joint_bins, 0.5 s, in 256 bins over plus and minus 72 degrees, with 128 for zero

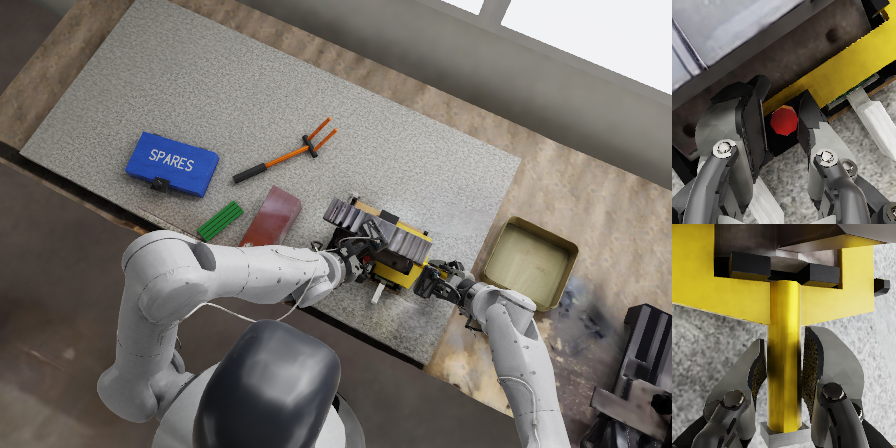R joints -154 33 147 -92 -42 -40 -3, 494 -163 37, 26 71 -66, 93 0 37, 23. L joints 115 91 -123 -116 -78 11 6, 437 -15 72, 55 -34 -76, -53 -85 0, 16. Camera 156 -79 1262, 26 14 -96, 46 -89 0

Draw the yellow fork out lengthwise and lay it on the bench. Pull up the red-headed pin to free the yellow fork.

131 129 123 128 129 130 126 0 121 125 126 128 128 127 121 0
